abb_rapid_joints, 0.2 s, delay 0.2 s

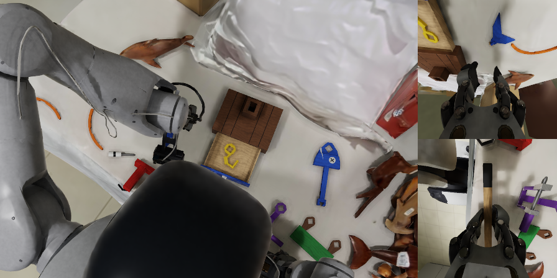R joints -94 -24 64 -135 -45 -43 59, 164 -151 31, -11 46 -88, 99 10 -7, 17. L joints -42 -59 61 -123 84 -37 -15, 359 206 93, 26 4 -97, -30 95 -4, 31. Camera 122 -30 1221, 19 12 -97, 54 -84 0
T_ROB_R: MoveAbsJ [-93.7,-24.2,64.3,-135.4,-45.4,-43.2,58.8], vmax, fine, tool0;
T_ROB_R: g_MoveTo 17.1;
T_ROB_L: MoveAbsJ [-42.0,-58.7,60.6,-122.7,83.9,-37.3,-14.8], vmax, fine, tool0;
T_ROB_L: g_MoveTo 31.3;

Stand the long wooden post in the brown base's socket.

T_ROB_R: MoveAbsJ [-73.0,-23.3,61.4,-137.8,-20.0,-40.5,75.3], vmax, fine, tool0;
T_ROB_R: g_MoveTo 0.0;
T_ROB_L: MoveAbsJ [-43.4,-58.6,61.8,-123.4,83.7,-36.4,-14.5], vmax, fine, tool0;
T_ROB_L: g_MoveTo 32.4;
